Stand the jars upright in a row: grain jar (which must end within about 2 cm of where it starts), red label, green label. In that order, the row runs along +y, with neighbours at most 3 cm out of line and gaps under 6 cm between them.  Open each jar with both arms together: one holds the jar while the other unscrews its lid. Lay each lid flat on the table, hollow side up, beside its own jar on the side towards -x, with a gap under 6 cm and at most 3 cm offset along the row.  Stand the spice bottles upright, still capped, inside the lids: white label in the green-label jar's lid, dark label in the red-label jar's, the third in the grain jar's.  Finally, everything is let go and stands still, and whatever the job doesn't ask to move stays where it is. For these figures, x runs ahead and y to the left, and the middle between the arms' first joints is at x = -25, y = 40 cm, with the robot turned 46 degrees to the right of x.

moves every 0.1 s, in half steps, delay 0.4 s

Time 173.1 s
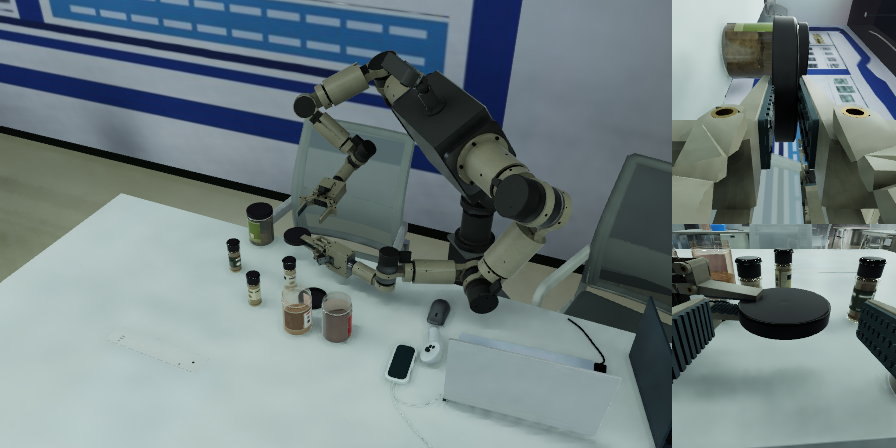C534 R476789682453517413412500547075e473730768 L473794664425500566500400500012e597788611

L507498475473504522490e504504478
L509496469468504524490e505506476
L510496467465504530490e506506472
L513496464460504532490e507506469
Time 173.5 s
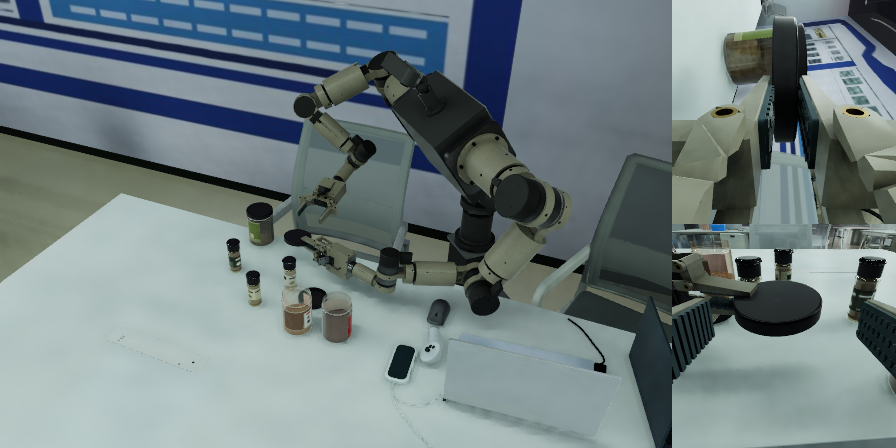C534 R476789682453517413412500547075e473730768 L474794661426501567509401511012e597789608

L515498461457506535490e508506467
L517498461454508536490e506504466
L519496460452506538490e510504463
L522498459449508541490e510504461
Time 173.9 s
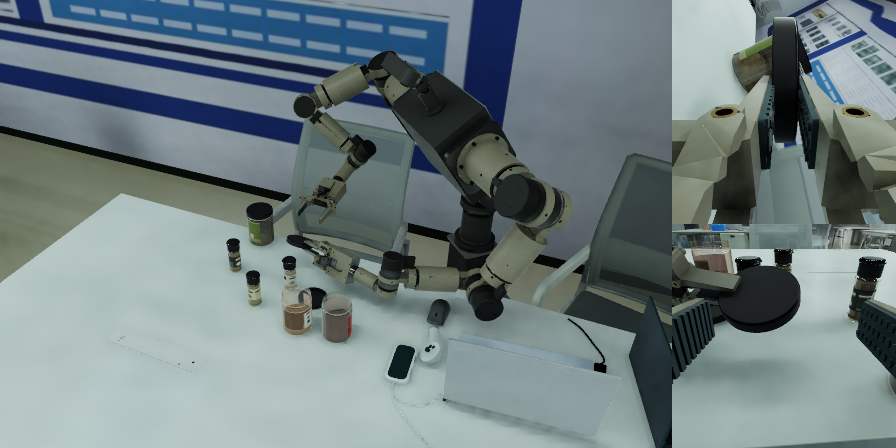C534 R476789682453517413412500547075e473730768 L476793655427503569530411535012e598790603

L524502458446512542490e509502459
L524500458446512542490e509502459
L527502457446512542490e513500458
L529504457445514544490e513500458
